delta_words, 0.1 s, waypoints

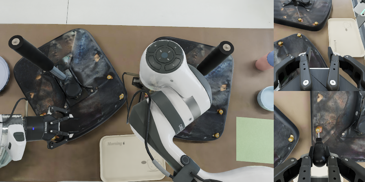R 60 647 109, 1 100 -1, 98 -2 -19, 26. L -209 643 -26, 73 68 4, 5 0 -100, 45. Camera 874, 1 99 15, 100 -1 0

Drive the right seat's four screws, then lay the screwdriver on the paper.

R left 2 down 2 away 9 ccw 1 tipleft 1 close 26 L down 1 away 1 tipright 1 open 1
